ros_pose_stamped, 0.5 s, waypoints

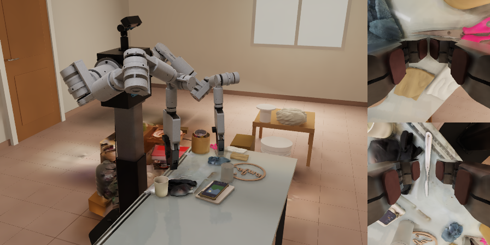R 342 -204 80, -1 0 -100, -61 79 1, 41. L 502 176 7, 7 2 -100, -33 94 0, 20. Camera 939 -1681 895, -32 88 -34, 94 34 0
right_pose: {position: {x: 0.3421, y: -0.2036, z: 0.0801}, orientation: {x: 0.323, y: -0.946, z: -0.002, w: 0.005}}
right_gripper: {position: 0.0413}
left_pose: {position: {x: 0.5018, y: 0.1763, z: 0.0067}, orientation: {x: -0.170, y: 0.985, z: 0.005, w: 0.034}}
left_gripper: {position: 0.0198}

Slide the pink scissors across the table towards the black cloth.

right_pose: {position: {x: 0.3420, y: -0.2037, z: 0.0799}, orientation: {x: 0.323, y: -0.946, z: -0.002, w: 0.005}}
right_gripper: {position: 0.0406}
left_pose: {position: {x: 0.4968, y: 0.1711, z: 0.0086}, orientation: {x: -0.143, y: 0.989, z: 0.000, w: 0.030}}
left_gripper: {position: 0.0200}
